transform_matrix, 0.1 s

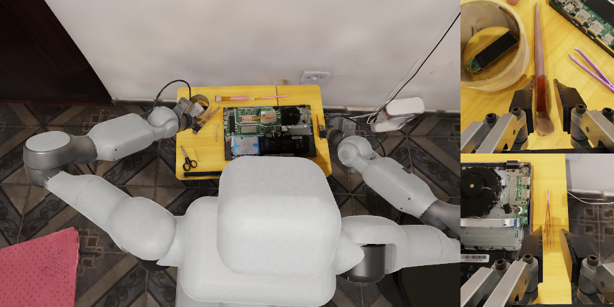R 469 -280 75, 57 6 -82, 9 -100 0, 20. L 483 190 37, 36 -30 -88, -64 -77 0, 19. Camera -36 53 1285, 30 1 -95, 5 -100 0
right matrix: 0.817 0.092 0.569 0.469 0.073 -0.996 0.056 -0.280 0.571 -0.004 -0.821 0.075; gripper: 0.020
left matrix: 0.678 -0.639 0.365 0.483 -0.564 -0.770 -0.299 0.190 0.471 -0.003 -0.882 0.037; gripper: 0.019

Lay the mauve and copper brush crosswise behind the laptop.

right matrix: 0.818 0.092 0.569 0.469 0.073 -0.996 0.056 -0.280 0.571 -0.004 -0.821 0.075
left matrix: 0.680 -0.639 0.359 0.481 -0.567 -0.769 -0.295 0.192 0.465 -0.004 -0.885 0.018; gripper: 0.018
